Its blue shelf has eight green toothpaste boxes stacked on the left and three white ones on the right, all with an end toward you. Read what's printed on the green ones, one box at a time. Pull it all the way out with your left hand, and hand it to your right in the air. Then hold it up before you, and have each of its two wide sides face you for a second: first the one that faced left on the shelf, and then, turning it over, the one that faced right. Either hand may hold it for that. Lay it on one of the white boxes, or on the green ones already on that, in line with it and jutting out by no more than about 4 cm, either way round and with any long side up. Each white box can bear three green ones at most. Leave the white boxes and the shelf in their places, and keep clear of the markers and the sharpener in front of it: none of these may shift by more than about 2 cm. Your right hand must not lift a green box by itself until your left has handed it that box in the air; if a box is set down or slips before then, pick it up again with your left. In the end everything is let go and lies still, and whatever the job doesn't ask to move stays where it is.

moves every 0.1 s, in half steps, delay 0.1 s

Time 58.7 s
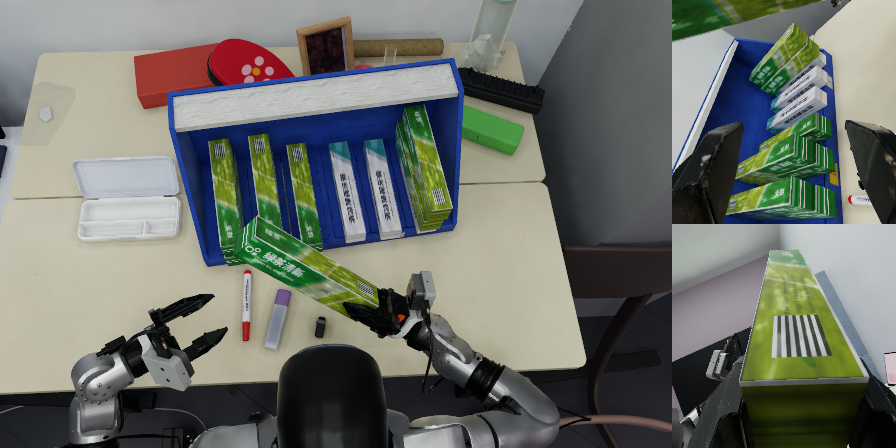C566 R508694310420442519495538592036e579712267 L464696300582518554521578441058e429706235

hold
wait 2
R506506508498512490490 L503504513494492492500
R513512516498526480490 L505506525486482483500
R518516522499534473490 L508512538482474478500
R521512525502536473490 L510516544481472476500
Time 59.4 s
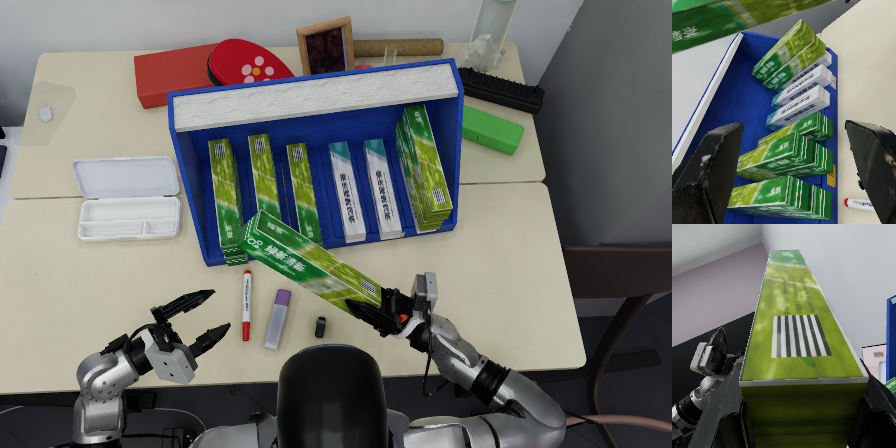C566 R511696313418452530510539592035e581709265 L465697304579515560533572439058e429705235

R524514530500536472490 L510520547483472476500
R527514533499536473490 L511524550483472476500
R531516538499536473490 L511530550483472476500
R534516541499536473490 L512534549483472476500
R539516544499534473490 L510540544486470476500
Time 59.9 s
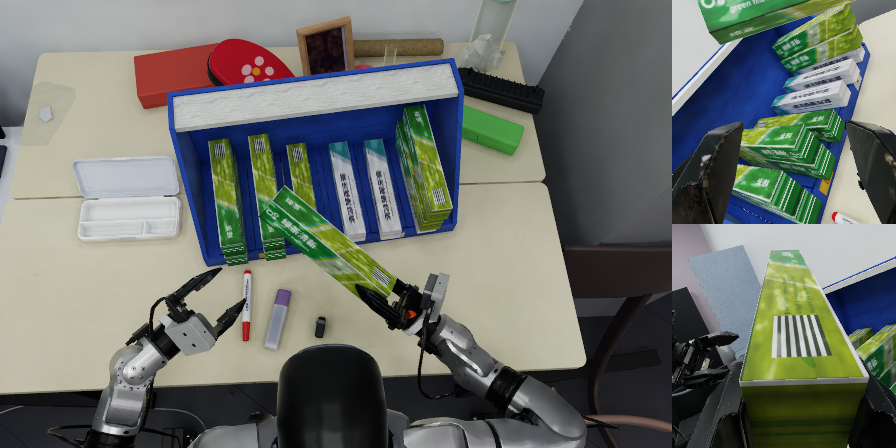C566 R518701321420471553543534583036e584701263 L468702315567510574558556440058e428705237

R542516547499534473490 L511544543487470474500
R546514551499536473490 L512550539489470476500
R552516553496538473490 L512554536489470476500
R555516556494536472490 L513556531491468477500
R560514557494536472490 L516554528491468477500
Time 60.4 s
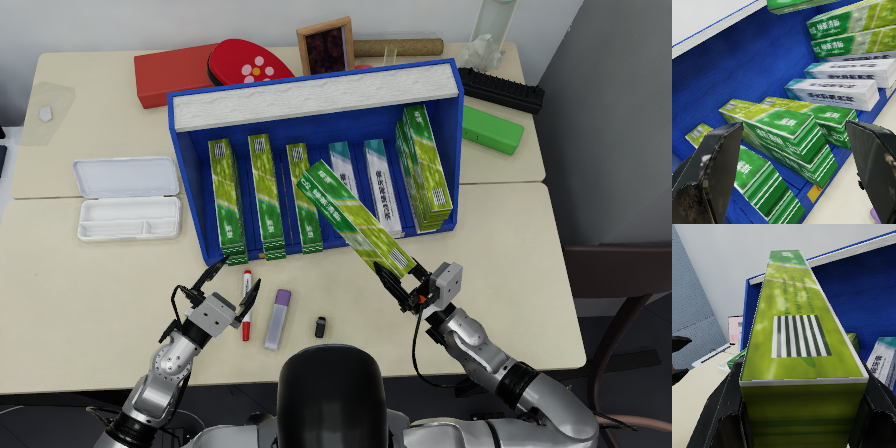C566 R528705331432489572568524569036e585695263 L470711324549505587580537453058e430712243

R563510562493538474490 L518554525492468478500
R566508564493540476490 L521552522491468480500
R565508569495540478490 L520546519492466481500
R567508570496538479490 L523540516494466482500
R549510551496528486490 L518524510496478489500
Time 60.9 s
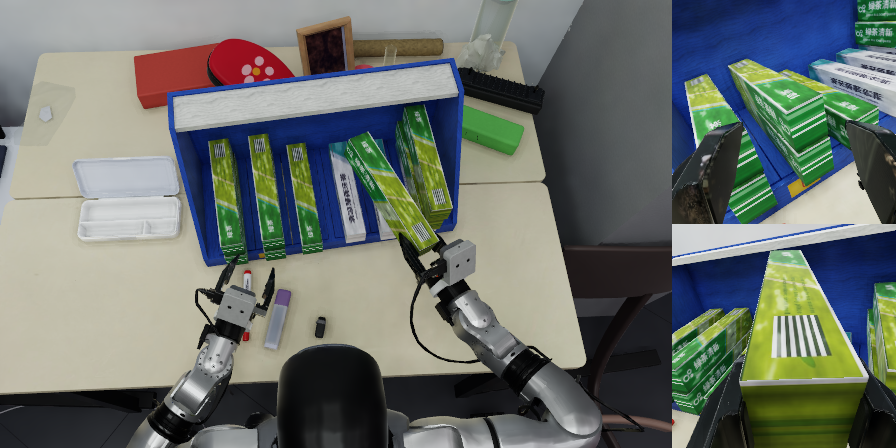C566 R541706344452502588587513547036e584693266 L474722330524505597595518475058e437724248

R548512552496528486490 L516518508496478492500
R546508558499530486490 L515516510496474489500
R544504554500528487490 L518512510499478489500
R542508550500526487490 L515510507498482493500
R534506546502522488490 L512506507499484494500
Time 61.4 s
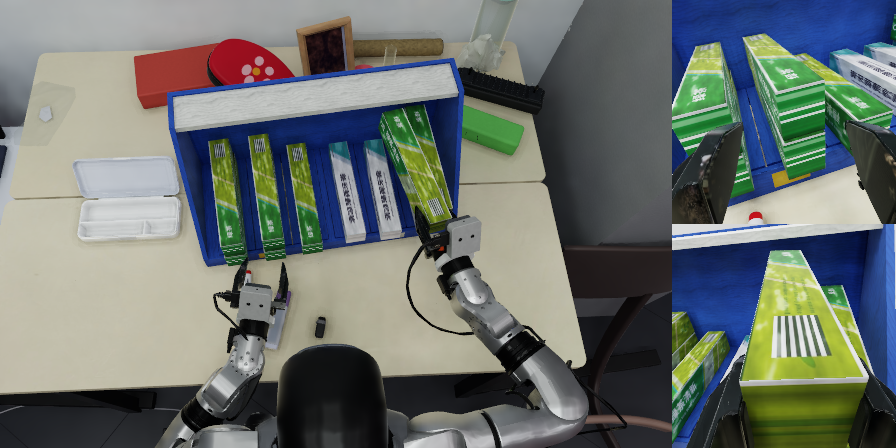C566 R548708354468507595595507531036e582697271 L476727333507508599599510492058e445732252

R531500544503520490490 L513502506501484493500
R531500535502520491490 L512500505502488494500
R527498530502516494490 L512496505501490496500
R523494526504514495490 L512494505503492497500
R519492518504510495490 L513492503
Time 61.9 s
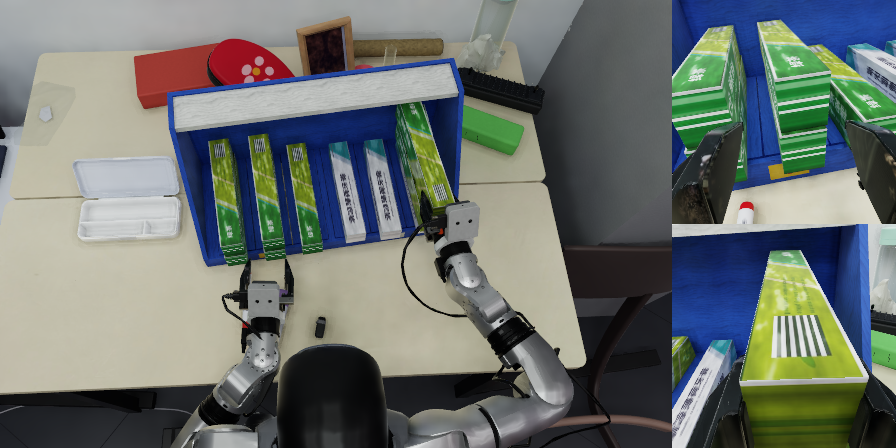C566 R551710361478508597598503522036e580700276 L477729334497510599600506503058e451735255

R514494514504508495490 L512494505502492494500
R510496516505506497490 L514494509502486491500
R509498518504504498490 L515496510500482490500
R509498518 L515498510501482493500
R510494510 L513496506501490496500
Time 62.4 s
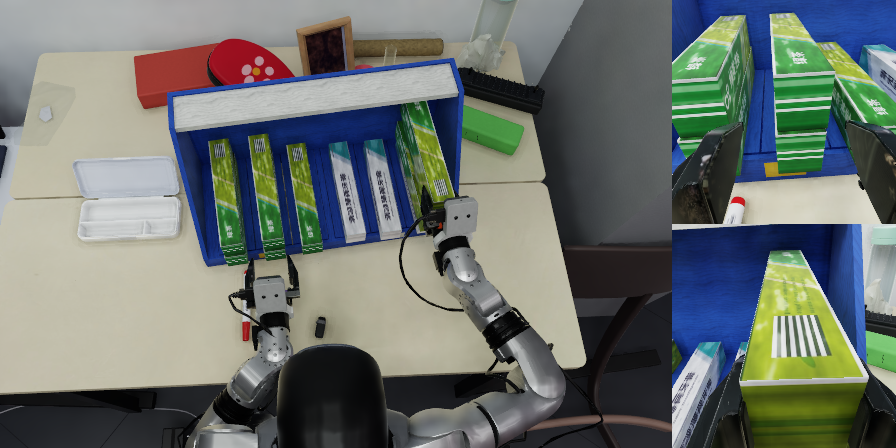C566 R552711364480508598598502520036e578702278 L478730336485513598599500515058e456737257

R508492506 L510492503
R507492504 L510488500
R507492504 L512486502506502499500
R507490504 L512484502506502499500
R507492504 L513484500507502498500
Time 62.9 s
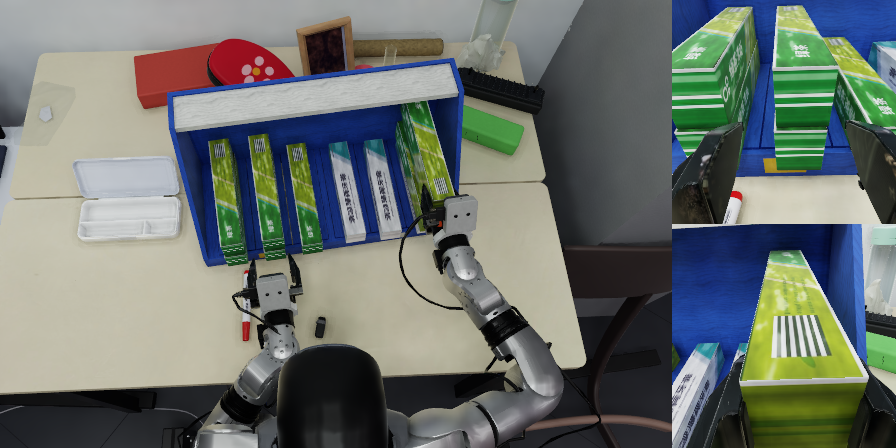C566 R552711364480507598598502520036e578702279 L478730337483514598599501517058e458737258

R507492504 L508488499
R506492502 L506490499
R504494501 L504494498
R502494501 L503498500
R500496500
